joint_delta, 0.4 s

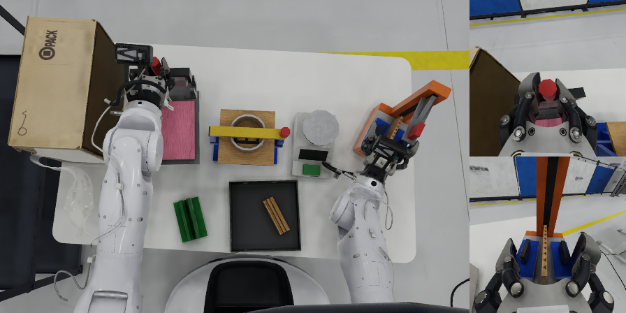R joints -61 -93 97 -55 -85 25 -31, 499 -378 106, 86 -51 -2, -51 -85 10, 103. L joints 43 -84 -80 -74 84 1 -27, 655 207 226, 92 -9 -38, -10 -100 -1, 23. Camera 300 40 983, 17 0 -99, -3 -100 0

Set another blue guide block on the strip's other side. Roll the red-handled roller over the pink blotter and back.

R500500500500500500499452 L496491507601509500589477
